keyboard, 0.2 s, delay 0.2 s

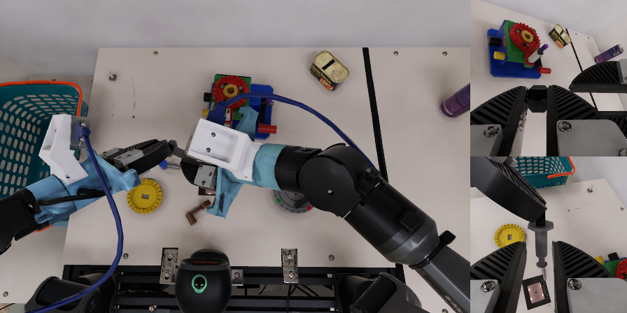R -75 443 138, -74 60 29, 30 -9 95, 25. L -137 444 149, 64 49 59, 73 -62 -28, 18. Camera 685, -1 96 29, 100 1 0

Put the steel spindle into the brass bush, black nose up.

R> d13 f2 w2 e1 z18 L> d6 f1 w9 e2 j2 x18
